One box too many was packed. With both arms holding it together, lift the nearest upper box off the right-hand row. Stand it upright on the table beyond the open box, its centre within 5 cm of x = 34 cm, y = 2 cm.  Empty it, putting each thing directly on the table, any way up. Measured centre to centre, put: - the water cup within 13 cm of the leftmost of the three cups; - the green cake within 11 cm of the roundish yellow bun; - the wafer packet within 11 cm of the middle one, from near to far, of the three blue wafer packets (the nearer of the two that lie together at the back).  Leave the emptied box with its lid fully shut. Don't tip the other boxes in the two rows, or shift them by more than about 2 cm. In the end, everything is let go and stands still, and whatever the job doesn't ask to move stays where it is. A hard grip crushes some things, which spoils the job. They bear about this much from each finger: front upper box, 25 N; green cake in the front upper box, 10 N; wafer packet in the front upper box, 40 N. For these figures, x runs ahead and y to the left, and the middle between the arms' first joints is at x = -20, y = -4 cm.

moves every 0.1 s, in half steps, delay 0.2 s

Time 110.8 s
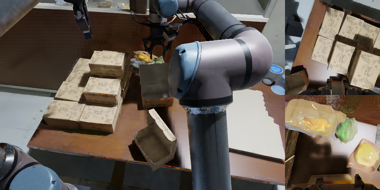C548 R516649447502599485599500511057 L455589398506600501480500598020

R485544495
R489548494
R492544493
R495534487
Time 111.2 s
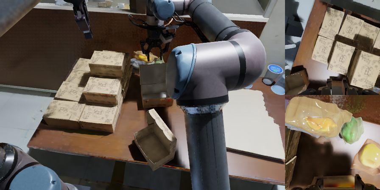C548 R513653447502599483599500511057 L455589398506600501480500598020

R498522480
R500508473
R501494469
R503484467
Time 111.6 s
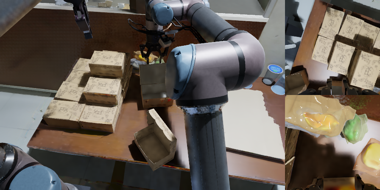C548 R513657445502598483599500511057 L455589398506600501480500598020

R502482465
R502478465
R502478465
R502476463
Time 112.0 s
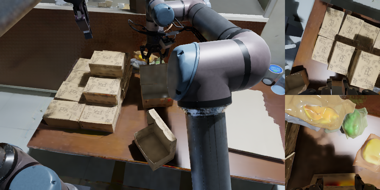C548 R513656442502598483599500511057 L455589398506600501480500598020

R504478460
R502482465
R504486462
R503490458
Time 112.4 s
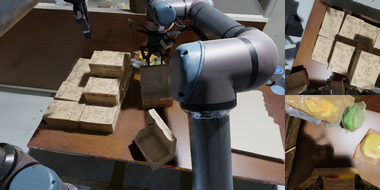C548 R514653438502598483599500511057 L455589398506600501480500598020

R504492454
R504494460
R504498460
R503502458
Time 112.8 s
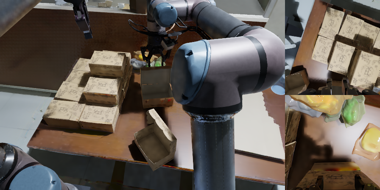C548 R515652433502598483599500511057 L455589398506600501480500598020

R503506456
R504510452
R504512452
R505512450
